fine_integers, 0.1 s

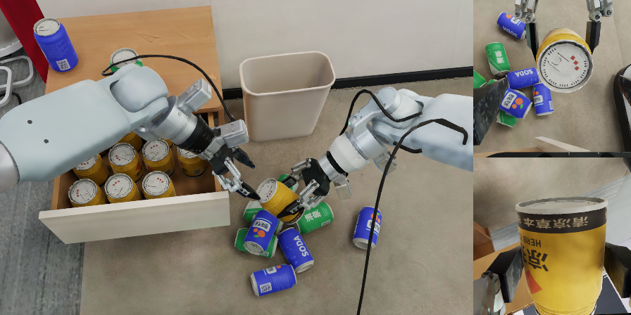R 432 -150 377, -17 76 -63, -93 9 36, 65. L 463 -106 434, -32 -65 -69, -93 8 36, 95. Camera 86 1 1193, 50 -9 -86, -17 -98 0
43224,-14968,37728,-15535,20262,11054,6487,46264,-10595,43394,17093,-16192,2915,9501

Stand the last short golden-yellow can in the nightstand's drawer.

43224,-14968,37728,-15526,20251,11041,2349,44913,-12555,41407,16976,-16246,2846,9461
